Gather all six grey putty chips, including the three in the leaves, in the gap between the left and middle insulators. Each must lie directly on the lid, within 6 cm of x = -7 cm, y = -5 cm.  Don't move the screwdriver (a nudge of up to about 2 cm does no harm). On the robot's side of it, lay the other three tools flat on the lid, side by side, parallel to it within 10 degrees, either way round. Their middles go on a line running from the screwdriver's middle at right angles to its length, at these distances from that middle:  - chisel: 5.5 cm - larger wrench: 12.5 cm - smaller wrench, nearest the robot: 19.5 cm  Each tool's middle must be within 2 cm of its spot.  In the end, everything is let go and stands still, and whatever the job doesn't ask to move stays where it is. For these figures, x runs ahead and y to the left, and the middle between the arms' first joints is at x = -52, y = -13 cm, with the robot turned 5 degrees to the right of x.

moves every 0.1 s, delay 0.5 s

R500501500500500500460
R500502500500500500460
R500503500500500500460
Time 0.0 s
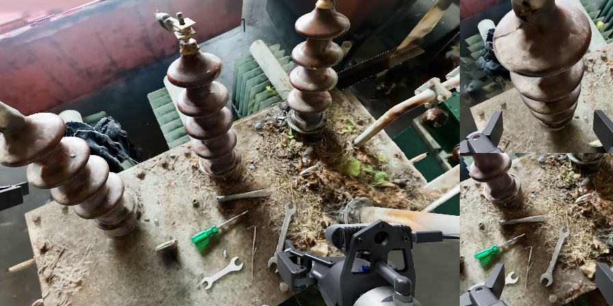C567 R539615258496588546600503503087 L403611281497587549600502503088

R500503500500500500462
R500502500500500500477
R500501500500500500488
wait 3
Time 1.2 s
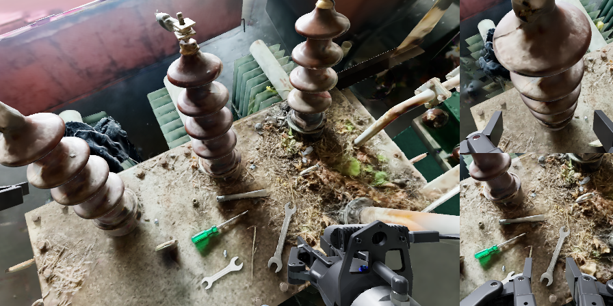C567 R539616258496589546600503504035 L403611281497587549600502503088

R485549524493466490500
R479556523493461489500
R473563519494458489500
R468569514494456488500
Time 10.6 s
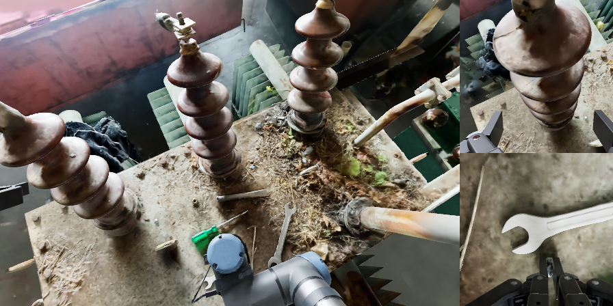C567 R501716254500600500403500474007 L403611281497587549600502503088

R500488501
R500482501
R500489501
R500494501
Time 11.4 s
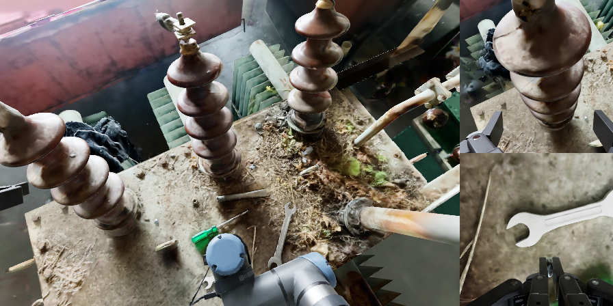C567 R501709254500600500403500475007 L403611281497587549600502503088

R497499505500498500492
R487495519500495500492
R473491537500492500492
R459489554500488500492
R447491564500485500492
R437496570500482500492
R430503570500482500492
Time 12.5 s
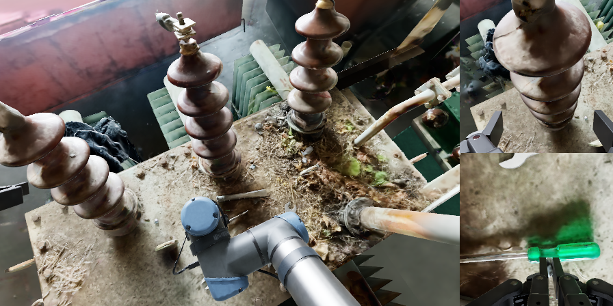C567 R485705275500600500409500459007 L403611281497587549600502503088

R468512519500493500492
R486507508500497500492
R497502501
hold
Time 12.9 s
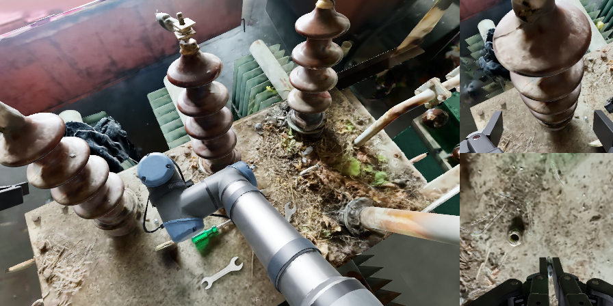C567 R460708298500600500420500440007 L403611281497587549600502503088

hold
hold
R500504500
R500507500
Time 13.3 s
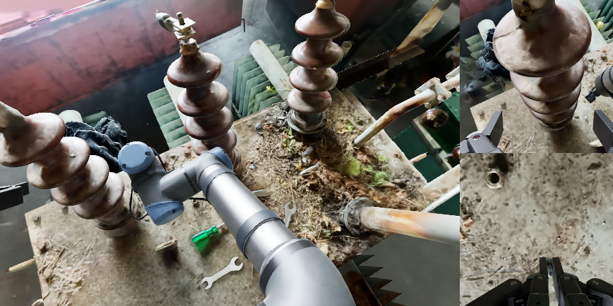C567 R450711305500600500425500434007 L403611281497587549600502503088

R500509500
R500508499
R500507500
R500507500
R500505500
R500504500
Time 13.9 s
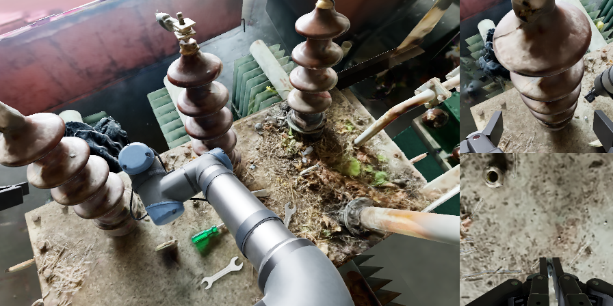C567 R450713305500600500425500434007 L403611281497587549600502503088

R500502500500500500515
R500501500500500500515
R500500500500500500516
R500500499499500500508
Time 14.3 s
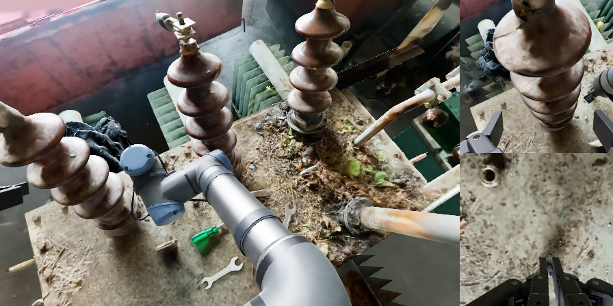C567 R450715305500600500425500434007 L403611281497587549600502503088

R500494500
R500489500
R499483501501500500512
R499481501501500500512
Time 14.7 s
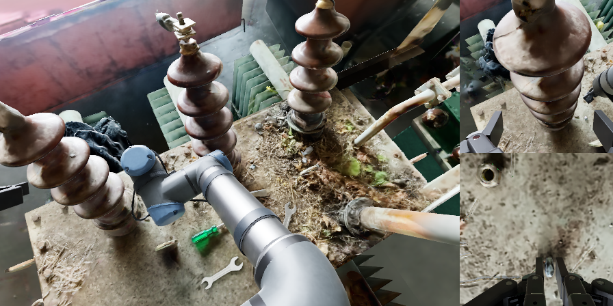C567 R450716305500600500425500434018 L403611281497587549600502503088

R499481501501500500512
R500487501
R500493501
R500498501
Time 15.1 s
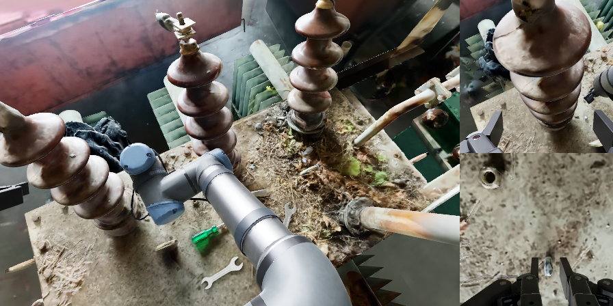C567 R450714305500600499425500434023 L403611281497587549600502503088

hold
R500498501
R500498501
hold
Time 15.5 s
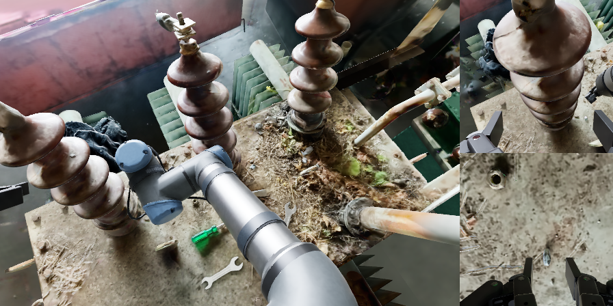C567 R450709305500600500425500434035 L403611281497587549600502503088

hold
R506496500500499500500
R522486498500497500500
R546474493500494500500
R569464485499491500500
R585460476499489500500
R593461465500487500500
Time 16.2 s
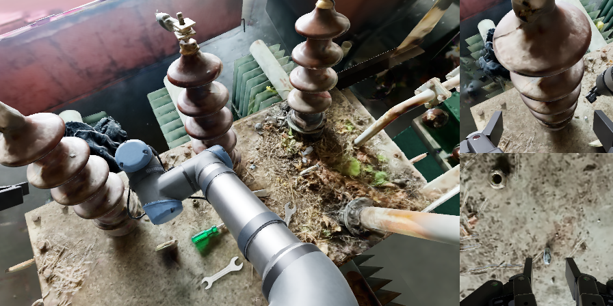C567 R450708305500600500425500434035 L403611281497587549600502503088

R594467454500486500500
R589476446500486500500
R579487442500487500500
R566496442500488500500
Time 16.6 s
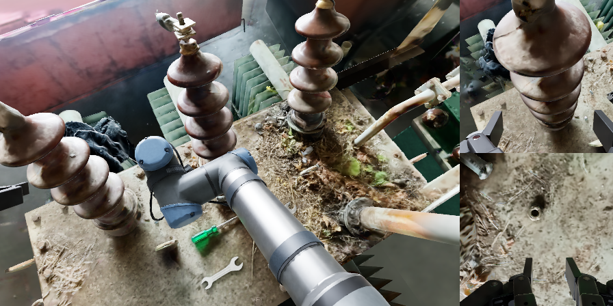C567 R467698302500600500431500428035 L403611281497587549600502503088

R552503446500489500500
R537506457499491500500
R521506473500494500500
R508504488
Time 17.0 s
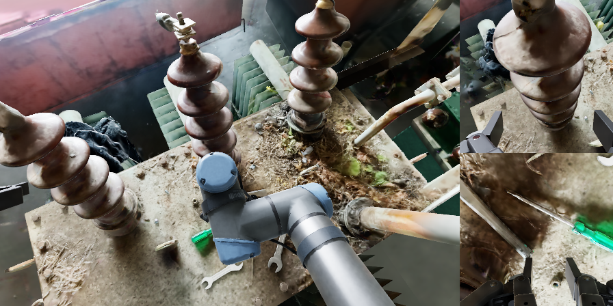C567 R500687285500600500444500417035 L403611281497587549600502503088

R501502496
hold
hold
hold
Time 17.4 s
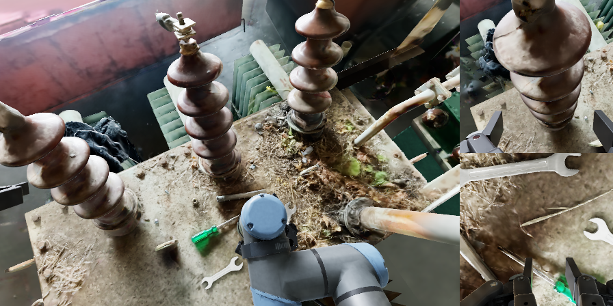C567 R518687267500600500455500410035 L403611281497587549600502503088

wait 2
R500501504500499500500
R501501516500495500500
R502501534500489500500
R503501552500483500500
R504506565500479500500
R506512573500476500500
R508520579500474500500
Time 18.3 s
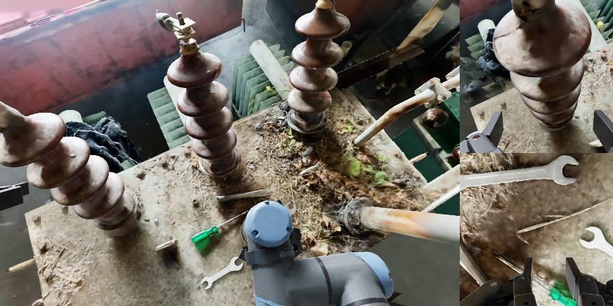C567 R519688266500600500458500409035 L403611281497587549600502503088

R510526580500473500500
R512532577500474500500
R512534569500476500500
R512534558500479500500
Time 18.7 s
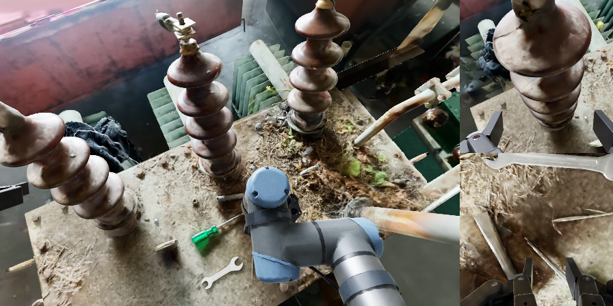C567 R521689284500600500478500402035 L403611281497587549600502503088

R510528544500484500500
R507519527500490500500
R503508513500496500500
R501502504
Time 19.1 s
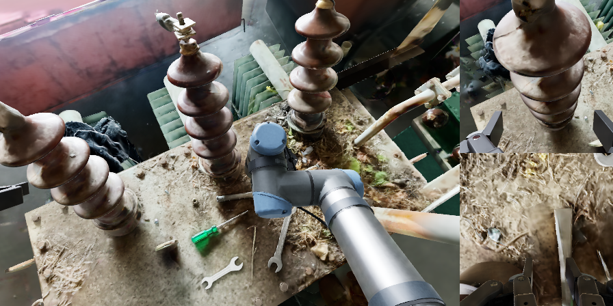C567 R525699312500600500511500401035 L403611281497587549600502503088

hold
hold
hold
R498505503500498500500
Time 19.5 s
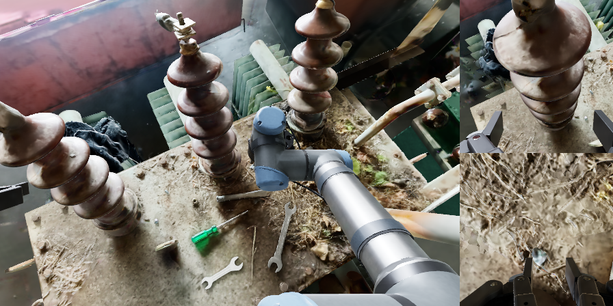C567 R528708327500600500529500404035 L403611281497587549600502503088

R495510505500497500500
R495511506500496500500
R497511503
R499511502
R499509500
R499508499
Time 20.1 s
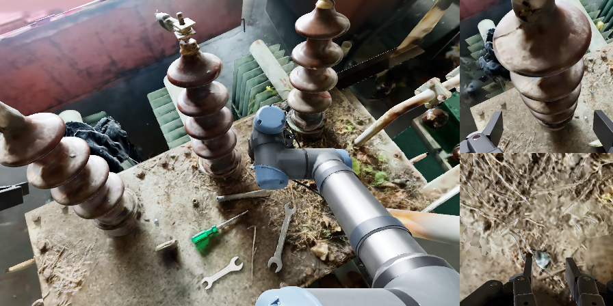C567 R528710328500600500530500405035 L403611281497587549600502503088

R499508498
R499508499
R500505499
R500502499500500500465
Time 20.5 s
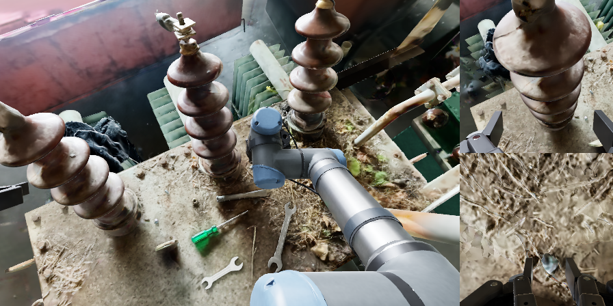C567 R527713329500600500533500405035 L403611281497587549600502503088

R500501499500500500465
R500500499500500500465
R500500499500500500479
R500500499500500500482
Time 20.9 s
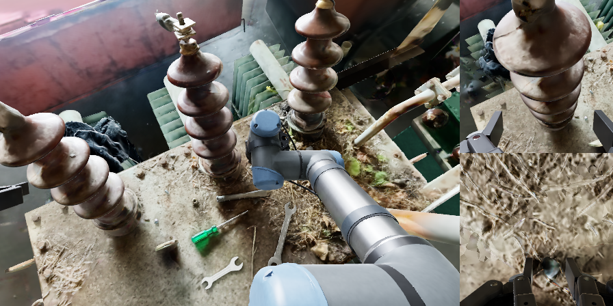C567 R527716329500600500533500406035 L403611281497587549600502503088

R500500499500500500482
R500494499500500500482
R500488499
R500489500
